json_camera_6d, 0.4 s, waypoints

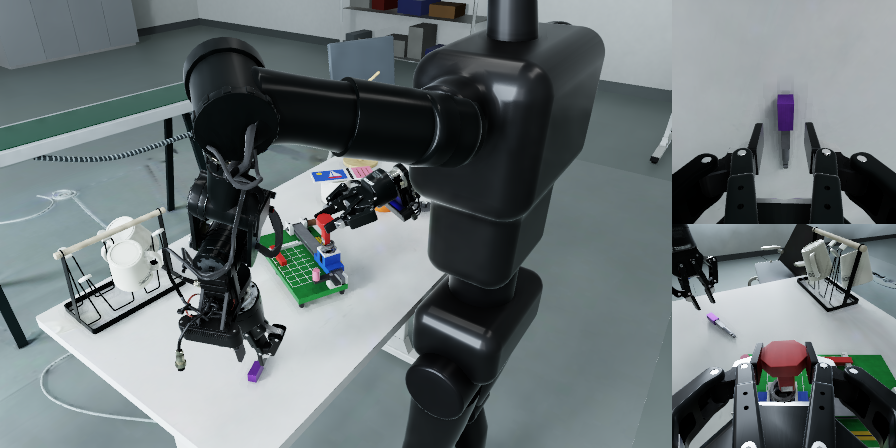R -23 -4 1075, -83 52 -18, -46 -47 75, 43. L -143 225 879, 5 73 68, -97 -13 21, 37. Camera 704, 0 -86 -52
{"right": {"position": [-0.023, -0.004, 1.075], "rotation": [-0.310, -0.711, -0.632, -0.461, -0.469, 0.754], "gripper": 0.043}, "left": {"position": [-0.143, 0.225, 0.879], "rotation": [-0.239, 0.673, -0.700, -0.970, -0.128, 0.209], "gripper": 0.037}}

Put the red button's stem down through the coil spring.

{"right": {"position": [-0.016, -0.002, 1.079], "rotation": [-0.354, -0.686, -0.636, -0.462, -0.463, 0.756], "gripper": 0.039}, "left": {"position": [-0.143, 0.225, 0.879], "rotation": [-0.238, 0.673, -0.700, -0.970, -0.127, 0.208], "gripper": 0.036}}
